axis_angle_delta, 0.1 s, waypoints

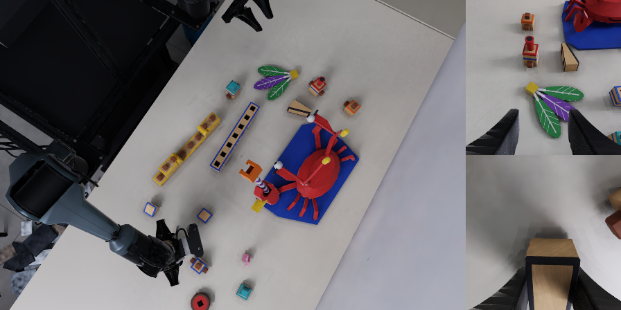R 351 -334 23, 0 0 -100, 75 -66 0, 31. L 232 279 203, 77 -7 -63, -10 -99 -1, 41. Camera 453 -195 964, -12 18 -98, 84 55 0

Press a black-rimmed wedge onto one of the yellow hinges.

right position: -0.2 0.8 2.3; rotation: 0.95 0.23 -0.19 0.5; gripper: 0.0
left position: 0.0 0.0 -0.1; rotation: -0.38 0.92 0.10 0.6; gripper: 4.2
